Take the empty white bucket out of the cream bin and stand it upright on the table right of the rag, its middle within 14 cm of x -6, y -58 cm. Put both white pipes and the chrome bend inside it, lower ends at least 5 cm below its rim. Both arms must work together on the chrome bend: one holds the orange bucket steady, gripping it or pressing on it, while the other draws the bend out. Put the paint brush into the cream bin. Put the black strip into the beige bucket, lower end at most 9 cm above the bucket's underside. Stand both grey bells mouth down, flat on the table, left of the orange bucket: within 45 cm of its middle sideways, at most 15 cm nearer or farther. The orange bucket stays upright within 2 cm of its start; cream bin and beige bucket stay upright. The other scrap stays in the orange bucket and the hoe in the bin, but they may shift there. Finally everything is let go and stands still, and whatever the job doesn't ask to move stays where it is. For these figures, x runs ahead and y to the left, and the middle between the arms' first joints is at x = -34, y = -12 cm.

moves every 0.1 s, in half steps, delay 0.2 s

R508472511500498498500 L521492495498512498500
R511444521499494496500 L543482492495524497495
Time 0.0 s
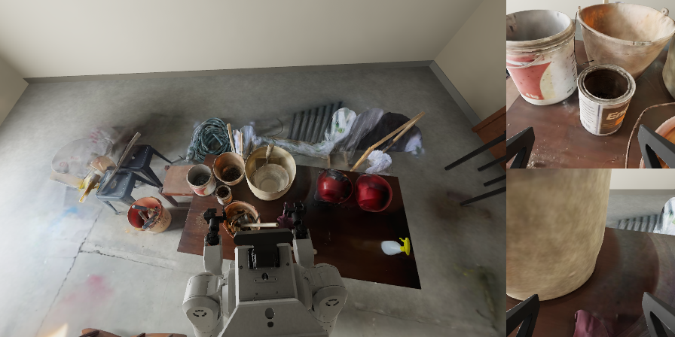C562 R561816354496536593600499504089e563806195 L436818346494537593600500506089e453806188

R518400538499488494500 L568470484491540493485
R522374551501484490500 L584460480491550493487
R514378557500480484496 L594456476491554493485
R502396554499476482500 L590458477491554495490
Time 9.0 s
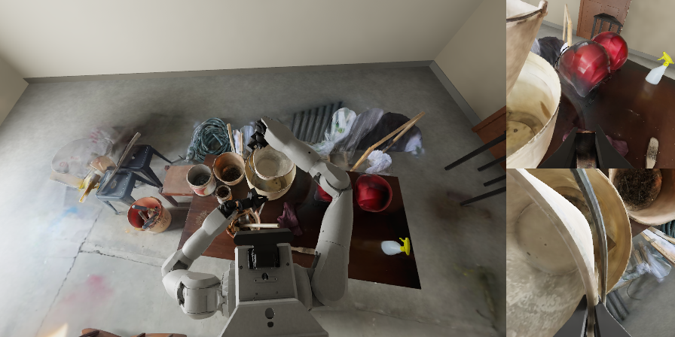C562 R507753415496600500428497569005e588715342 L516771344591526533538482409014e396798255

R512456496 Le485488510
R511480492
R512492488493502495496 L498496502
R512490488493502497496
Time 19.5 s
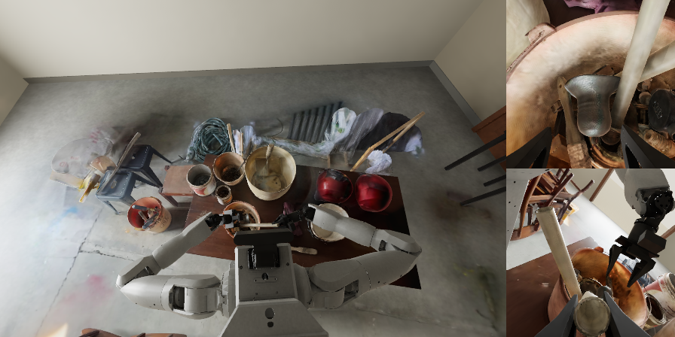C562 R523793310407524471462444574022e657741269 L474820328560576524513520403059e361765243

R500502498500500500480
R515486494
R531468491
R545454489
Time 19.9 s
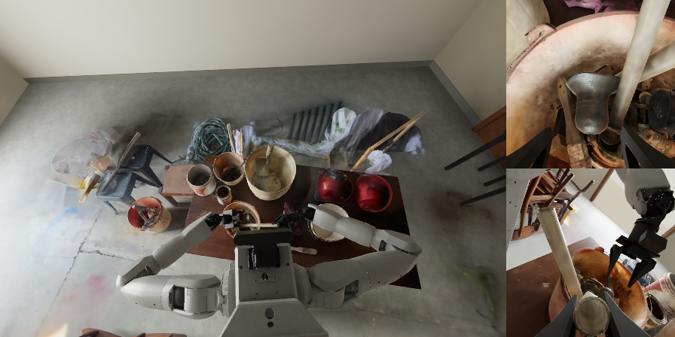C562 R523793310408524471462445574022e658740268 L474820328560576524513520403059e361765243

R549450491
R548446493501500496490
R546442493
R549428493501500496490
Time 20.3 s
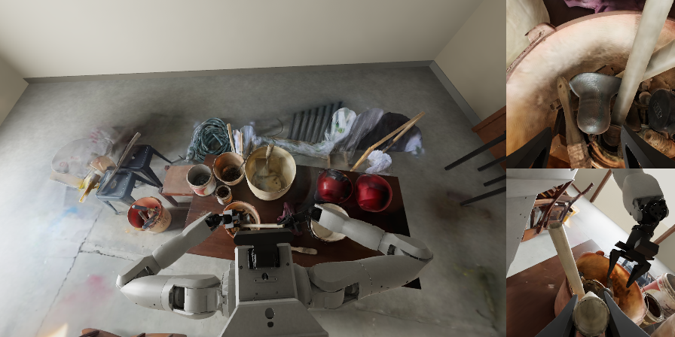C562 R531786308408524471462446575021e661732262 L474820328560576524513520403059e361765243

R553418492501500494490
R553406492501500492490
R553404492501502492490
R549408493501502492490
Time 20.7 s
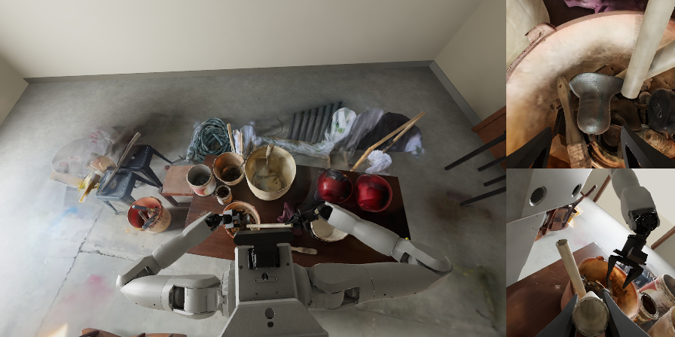C562 R540772305409527469459448575021e665720252 L474820328560576524513520403059e361765243

R549416493501502492490
R536436497501502494490e500442456
R524456497e498454470
R513482494
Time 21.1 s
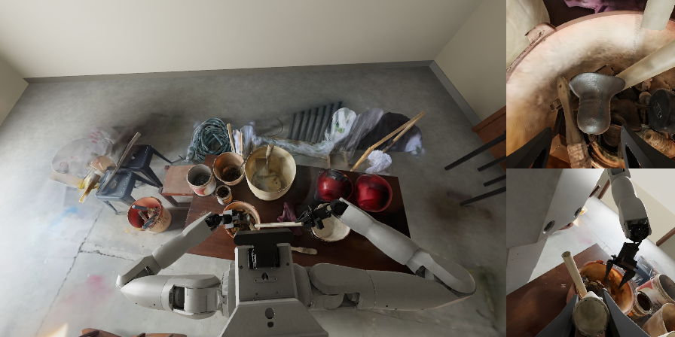C562 R550754304410532469457450575021e666708241 L474820328560576524513520403059e361765243

R505500491
R501502496
hold
hold
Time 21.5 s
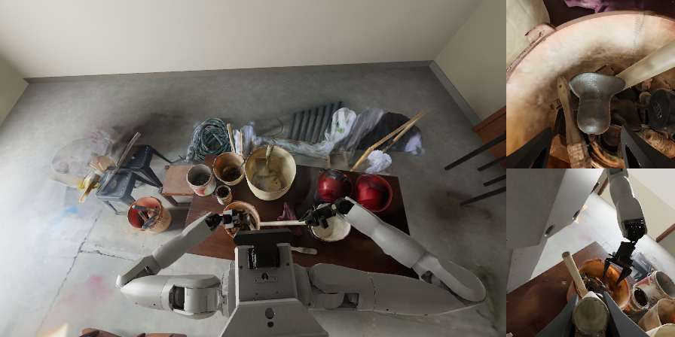C562 R552750303411533470457451576021e666703237 L474820328560576524513520403059e362766243

R511480505499502490490 L508526503499504496500
R523460509495506479490 L517552506501510494500
R541432518491512467490 L521566507501508494500
R554416524490518459490 L521562505499506494500
R556418526491518455490 L517546508
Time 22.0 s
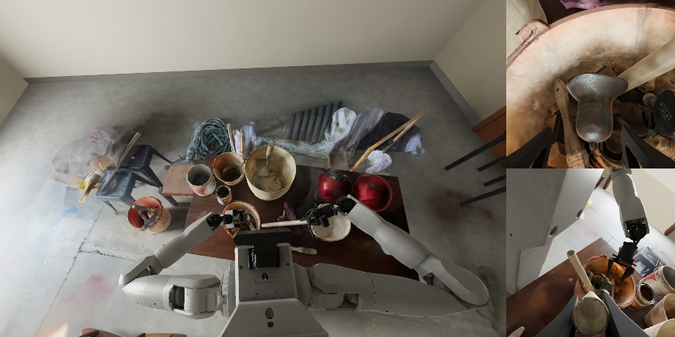C562 R555746304414540470454459578021e665700236 L476826329562575522510521403059e363768243

R555428528489518455490 L515540506
R551446531488518457490 L509522505500500500460
R547460532488516457490 L508506501500502500460
R541490534487516455490e503502548 L502498502500500500460
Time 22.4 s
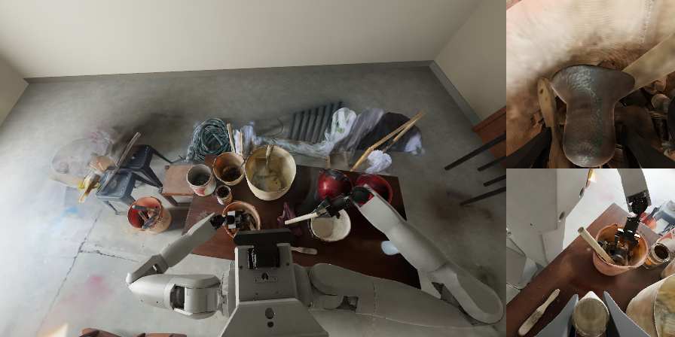C562 R566731309427564476454480587021e664694231 L478835330564574521508520402052e367774244

R536510539485516454490e503512564 L500498502500500500462
R532548538481518454490 L500476500500500498462
R528570540481518454490e503558591 L500450502500500498462
R512586541485514464490 L500424502
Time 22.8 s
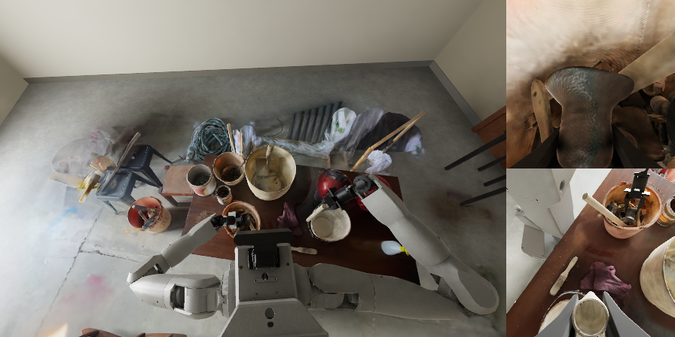C562 R574727315447582479461499592021e665695239 L479836330564574521508520402040e367774244

R505596532486510470490 L496414503
R499600533488510475490 L496402503
R494602529489508479490e486612569 L498396502e485478510
R491582522492506485490e487582550 L500418502e491486507
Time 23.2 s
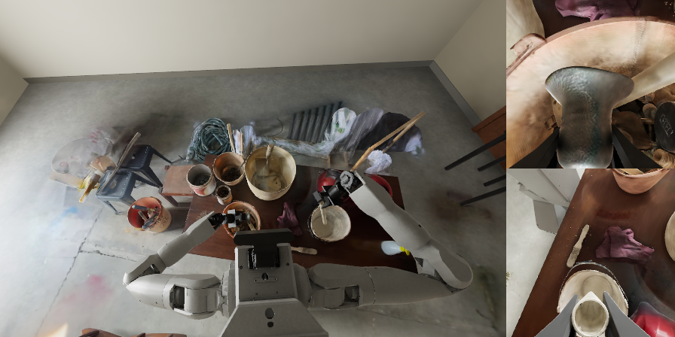C562 R578743322468591476472516595021e665708254 L479822330565574521509520402040e365770245

R490564516492504489490 L502444500
R496536515497504492490 L503480492
R503518524503504490490 L499494496
R503526524503504490490
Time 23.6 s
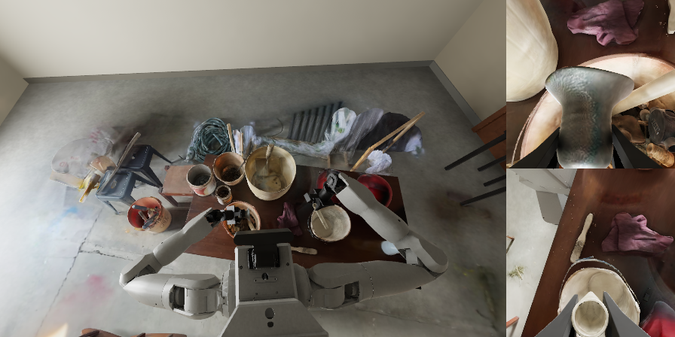C562 R576759325476592469477525594021e663722263 L480806330565573521508521403040e363767247

R499532518501504490490
R497536523501504490490
R497536523499504490490
R500550526498506486490
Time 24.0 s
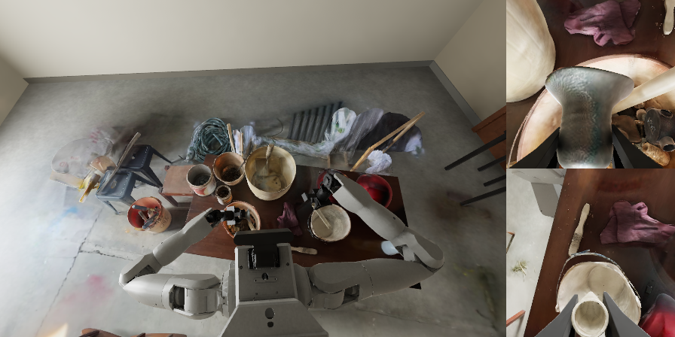C562 R577767327482593469481527594021e662724266 L480806329565573520508520402040e363767247

R498560529498508484490
R495572535497508482490
R495582533495506480490
R495588537495506479490
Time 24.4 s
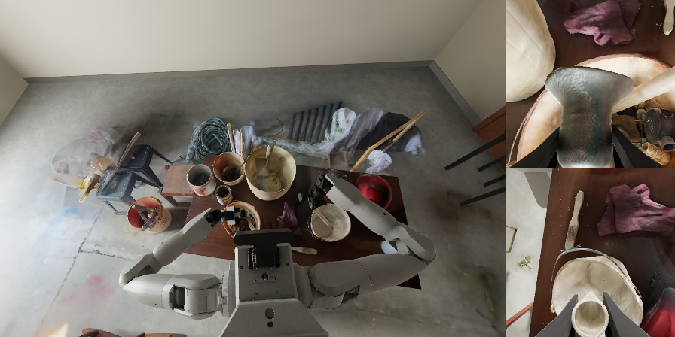C562 R578779331490594467489531594021e659728273 L480806329565573520508520402040e363767247

R493586537495508479490
R492568531498506486490
R493548523501504492490
R497536508
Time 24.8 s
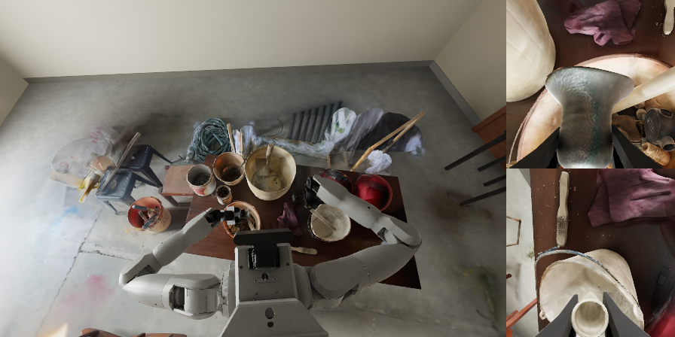C562 R578798337503593463498537593021e654733282 L480806329565573520508520402040e363767247

R502538502e496492513
R501526496e499486510
R500504502
R503490518
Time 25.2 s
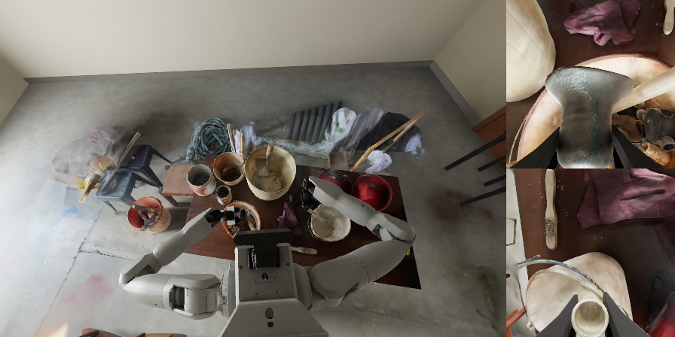C562 R577807337505593463500537593021e652735286 L480806329565573520508520402040e363767247

R501494510
R501496504
hold
hold
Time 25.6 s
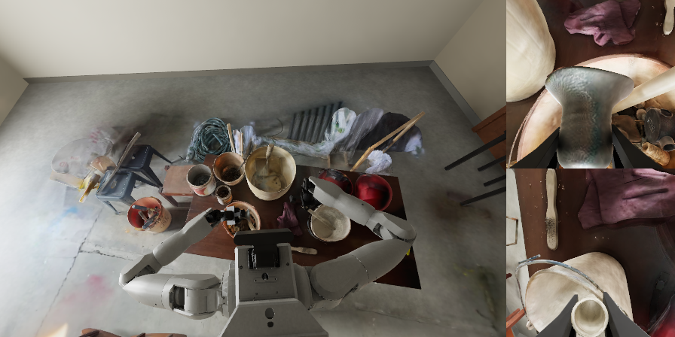C562 R577806338505593463500537593021e652734286 L480806329565573520508520402040e363767247

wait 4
R500500500500500500525 L480496505504506512490
R500500500500500500525 L461494510507510521490
R500500500500500500523 L431484524513516534490
R500500500500500500505 L415480528516518542490
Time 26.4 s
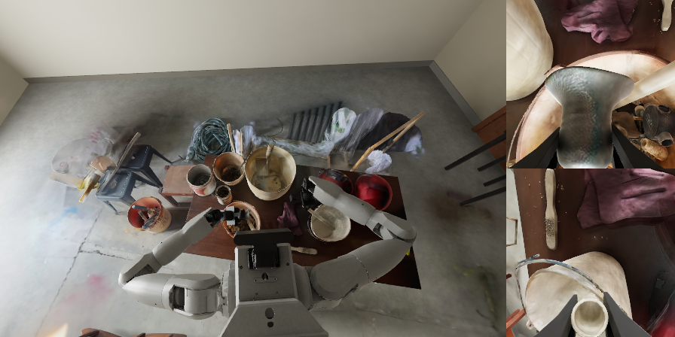C562 R577806339505593464500536593031e652733286 L478807329562576519504521402040e362765248

R497478508e500474512 L408474532519520548490
R494454517500498502500e499464518 L409474529519522546490
R474426532501494510500e494460527 L409474527519524546490
R458410543506488515500 L407474530519524548490
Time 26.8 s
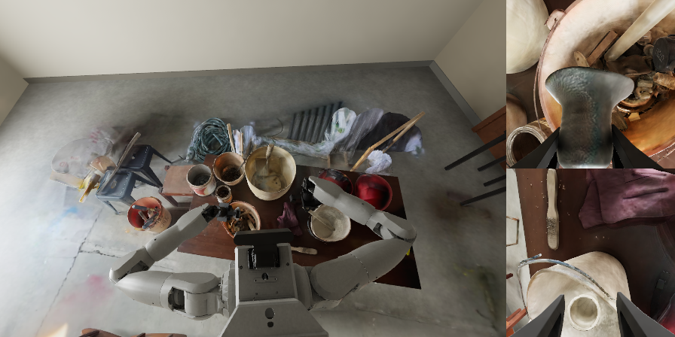C562 R577806338505592462500538593045e652732287 L461804333540589520484528405040e357755252

R422420536506478527500 L409474527519522548490
R397440517503470538500 L411474527519522546490
R393468487502464540500 L411488525519522546490
R405484471502464540500e486504518 L408502523517522546490
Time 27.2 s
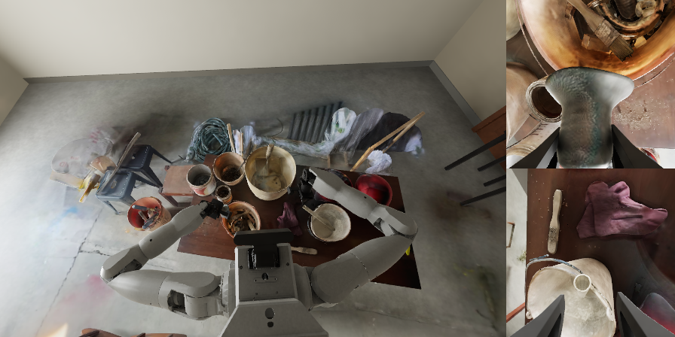C562 R567789346494594466487533593045e650727292 L443801338513596527458530414040e353746254

R424500448500466540505e500506498 L412532521515522544490
R439506440502466540505 L416556518513522545490
R442506436504468542500 L425592515512518539490
R446516423500468540500 L439618509509514531490
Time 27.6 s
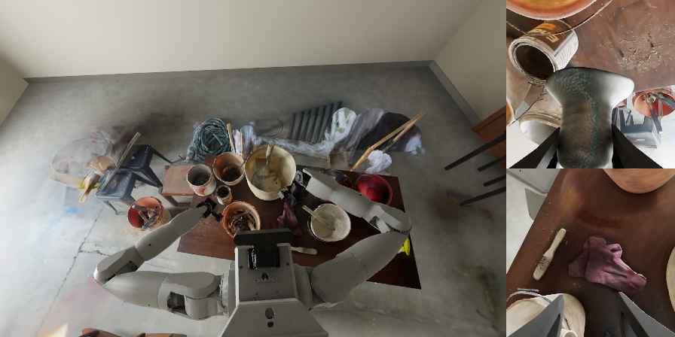C562 R548786340476590463455523586047e648729296 L426803343487591539436522426040e352741251

R448520419498466541500 L454638501504512526490e518558485
R444518423500466542500 L468642503503510520490e525570490
R443516427500468542500 L474650504505510518490e529574494
R445514425500468540500 L477652495502510516490
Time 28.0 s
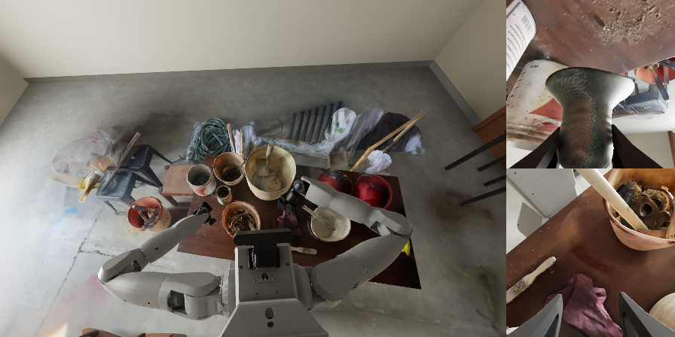C562 R536788327460581458432504573049e649733292 L412823347471583547426512434040e353747249

R444514423500466540500 L482624490500506512490
R440512424500466542500 L488590502501504510490
R438514424500466542505 L499560506
R440516422500466540505 L505544507
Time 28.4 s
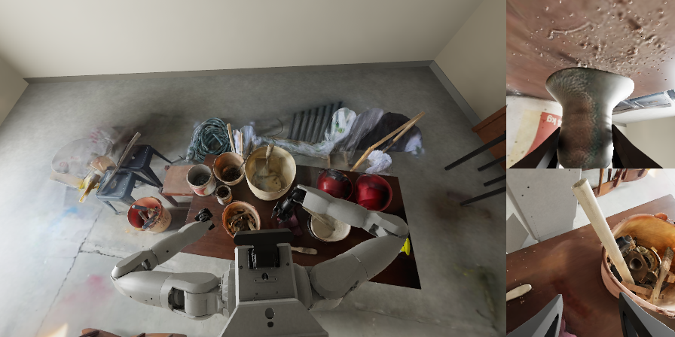C562 R525789314448569449419480556049e648738291 L406850346465579550422504438040e358758248

R447514429501468536500e473556506 L506524501
R453510438501472532500e472556504 L504510497
R465508453499480524500 L504504497
R476508463498486516500 L504502499
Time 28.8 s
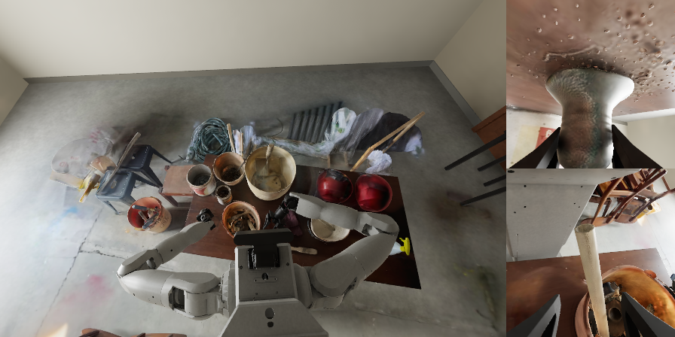C562 R514791301444555438417457536053e644746293 L406856348464578551421504438040e361763249

R489504481499494508500 L504502499
R497502490 L504502497
R501502496 L504502497
L502504498
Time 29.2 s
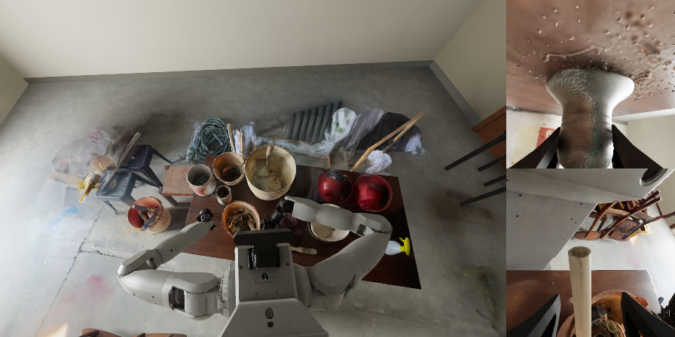C562 R509792296444550434419449530053e641752294 L406856348464578551421504439040e361763249

hold
hold
hold
hold
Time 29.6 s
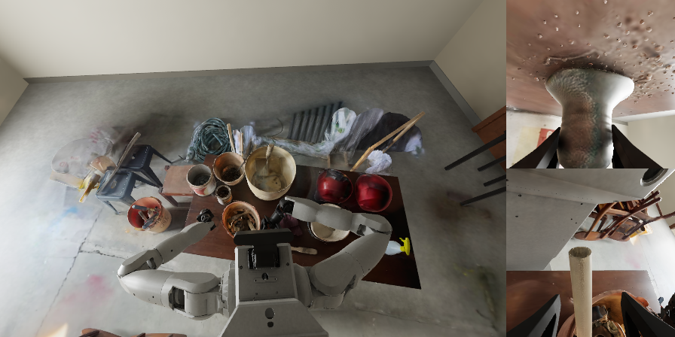C562 R510792295444549433419449530053e641752294 L407856347465578551421504439040e361763249

hold
R492518485 L500500500502500500522
R484534470502498500500 L500500500502500500522
R478540457 L500500500500500500520
R471534452
R472524464 L507474491
R476518471 L514450482500500498500
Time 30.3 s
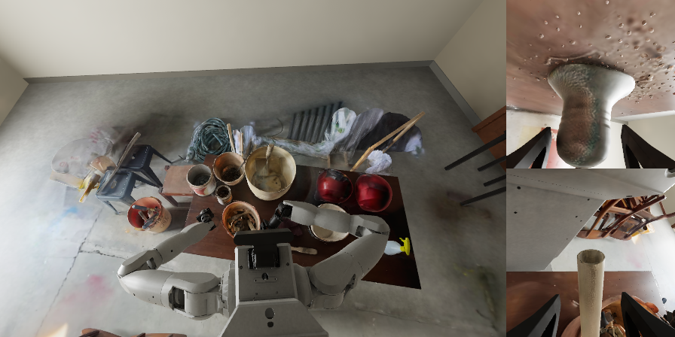C562 R507799291444551434419448529053e640755293 L407856347465578552421505439059e360762249

R485508482500500502460 L525428474496500486500
R493502491500500502460 L520420471491496477500
R498498498500500500461 L517424477489494469500
R498500500500500500476 L517436481489494465500
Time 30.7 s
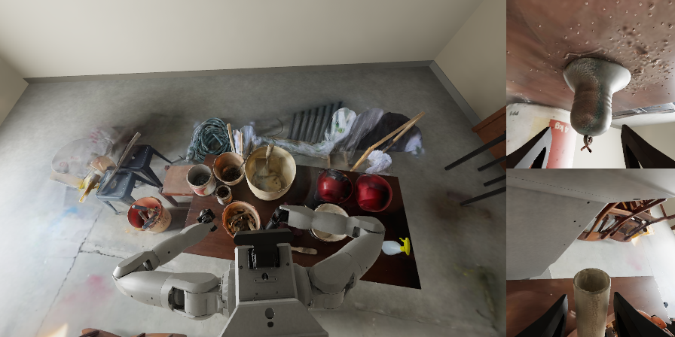C562 R504802286444550434420448529033e638759293 L412848343470582549422508438059e358758247

R498500500500500500476 L519444481487494464500
R498500500500500500476 L517444481487494464500
R507476495496498501490 L518442483487494464500
R514454488492498499490 L518442483489494463500
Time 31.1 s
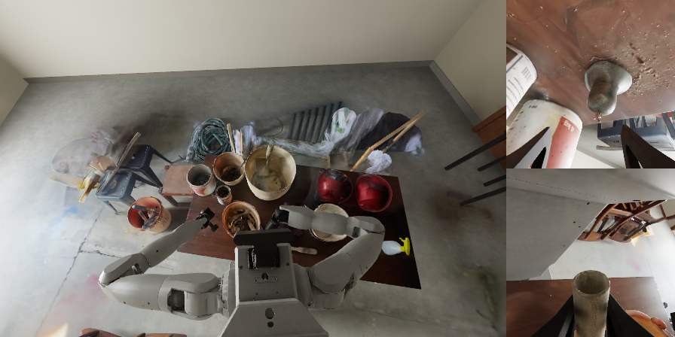C562 R504802286444550434420448529025e638759293 L418836338491591540429522433059e352747244

R529422490486494502490 L520442483488494461500
R543404504482492503490 L520442483486494462500
R549398515480492503490e527458492 L517440481484494462500
R547396515482492503490e525462490 L520438483486494462500
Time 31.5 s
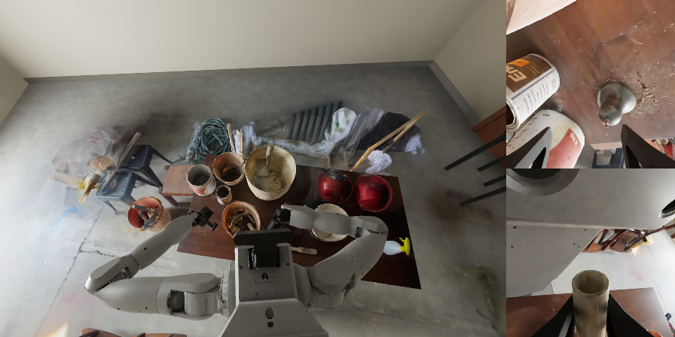C562 R507792282446543427419450531025e640755292 L424825334517594531440535427060e349736240

R544398508482492505490 L522436483486492460500
R547402503482492503490 L524436482486492458500
R544406510486494502490 L526432482485492456500
R540410512488496502490 L524430482485492456500
